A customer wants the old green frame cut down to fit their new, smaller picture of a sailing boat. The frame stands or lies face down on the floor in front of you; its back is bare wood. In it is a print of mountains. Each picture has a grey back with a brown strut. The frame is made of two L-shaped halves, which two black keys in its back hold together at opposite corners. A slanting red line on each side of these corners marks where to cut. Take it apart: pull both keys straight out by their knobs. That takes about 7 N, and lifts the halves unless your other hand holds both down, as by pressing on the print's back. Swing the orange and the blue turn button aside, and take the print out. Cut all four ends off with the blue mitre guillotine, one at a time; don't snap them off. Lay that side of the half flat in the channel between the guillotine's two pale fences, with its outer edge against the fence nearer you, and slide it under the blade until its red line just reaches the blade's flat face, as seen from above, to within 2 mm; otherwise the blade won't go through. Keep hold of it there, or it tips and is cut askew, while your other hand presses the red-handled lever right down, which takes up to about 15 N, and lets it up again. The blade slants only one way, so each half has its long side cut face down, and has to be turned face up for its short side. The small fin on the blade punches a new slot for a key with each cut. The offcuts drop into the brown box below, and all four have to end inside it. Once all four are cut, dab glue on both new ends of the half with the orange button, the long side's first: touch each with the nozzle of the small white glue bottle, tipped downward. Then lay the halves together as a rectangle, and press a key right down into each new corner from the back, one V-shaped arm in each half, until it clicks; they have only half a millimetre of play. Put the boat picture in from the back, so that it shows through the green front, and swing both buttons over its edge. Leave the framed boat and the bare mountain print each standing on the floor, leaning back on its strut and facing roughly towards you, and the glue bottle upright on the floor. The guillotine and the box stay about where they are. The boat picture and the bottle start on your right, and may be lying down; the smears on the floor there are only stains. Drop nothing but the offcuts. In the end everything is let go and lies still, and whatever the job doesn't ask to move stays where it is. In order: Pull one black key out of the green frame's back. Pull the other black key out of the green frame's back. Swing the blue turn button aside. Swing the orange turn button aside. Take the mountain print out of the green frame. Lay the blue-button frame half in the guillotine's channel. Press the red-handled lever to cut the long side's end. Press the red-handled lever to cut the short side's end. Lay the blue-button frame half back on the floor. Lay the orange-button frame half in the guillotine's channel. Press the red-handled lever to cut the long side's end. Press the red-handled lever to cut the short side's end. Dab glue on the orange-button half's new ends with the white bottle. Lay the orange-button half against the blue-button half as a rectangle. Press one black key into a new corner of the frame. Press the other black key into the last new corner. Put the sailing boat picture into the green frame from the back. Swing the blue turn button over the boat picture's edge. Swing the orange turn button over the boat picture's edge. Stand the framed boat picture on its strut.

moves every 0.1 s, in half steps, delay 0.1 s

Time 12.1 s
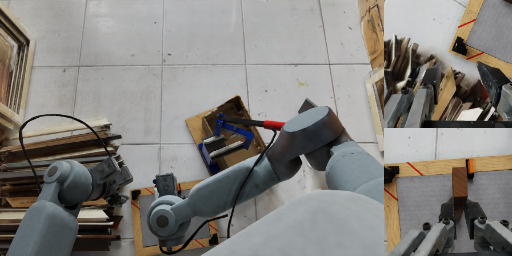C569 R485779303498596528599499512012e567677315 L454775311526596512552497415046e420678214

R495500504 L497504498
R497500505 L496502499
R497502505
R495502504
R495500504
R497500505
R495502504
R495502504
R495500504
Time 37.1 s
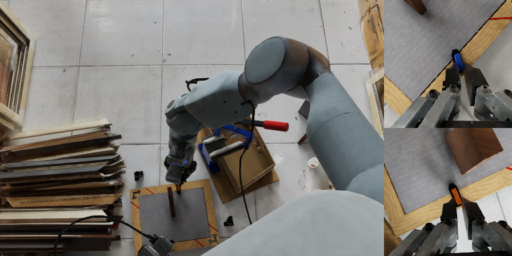C569 R490787318489593465405500531008e548644337 L485789274536586535573497432009e463686163

R498500496500534500500 L500500503500530500500
R498498496500532500500 L498500503502530501500
R498498496502534501500 L499500502502530501500
R496498495502534501500 L499502502500534500500
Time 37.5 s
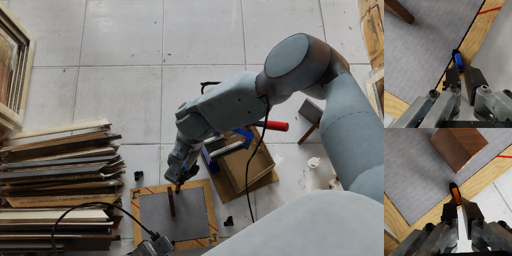C569 R490787318480593470415499553008e557645338 L486789274543586527556497417008e453687169

R497498493500532500500 L499500502500538500500
R497498493501532498500 L498500503502538501500
R497500493501532498500 L498502503502538501500
R497498493500532500500e542518493 L498502503499538502500
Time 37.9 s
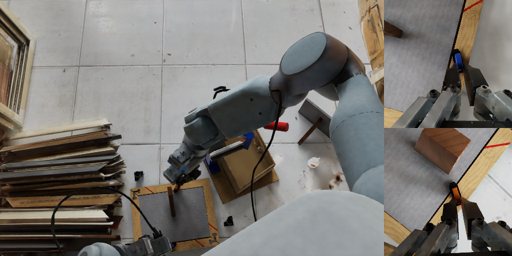C569 R491787318475594477431499572008e564646337 L486789274549586514531497405008e446688177

R497498493499532502500e543520491 L496500502499536502500
R497498493499532502500 L498500503500520500511
R497498493498532499500 L498502503500506500511
R497498493498532499500 L500502500500500500509
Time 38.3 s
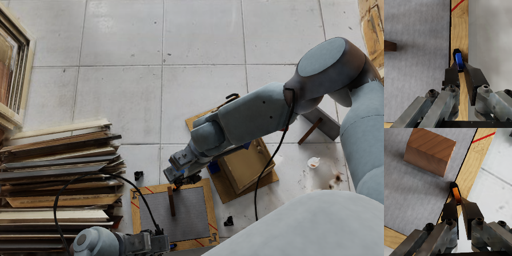C569 R491787318470594484450499587008e572649336 L486789274550586506516497401016e442689183

R496498495500532500500
R496498495500532500500
R496498495500530500500
R496498495500530500500
